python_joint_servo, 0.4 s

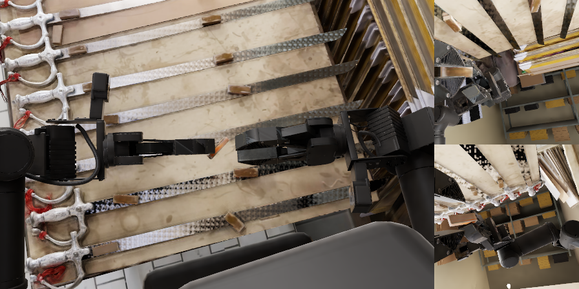R joints 1 -14 -7 -80 32 -89 49, 302 -44 137, 14 98 -11, 27 7 96, 41. L joints -16 26 -11 -96 73 89 -33, 318 14 134, -13 -98 -18, -24 -15 96, 15. Camera 151 32 802, 24 -5 -97, -21 -98 0
right.servo_j([0.026, -0.239, -0.129, -1.392, 0.565, -1.548, 0.852])
right.gripper.move(0.041)
left.servo_j([-0.283, 0.453, -0.192, -1.673, 1.274, 1.554, -0.584])
left.gripper.move(0.015)

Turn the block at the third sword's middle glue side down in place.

right.servo_j([-0.016, -0.302, -0.111, -1.484, 1.100, -1.560, 0.205])
right.gripper.move(0.040)
left.servo_j([-0.311, 0.471, -0.224, -1.538, 1.447, 1.560, -0.535])
left.gripper.move(0.000)
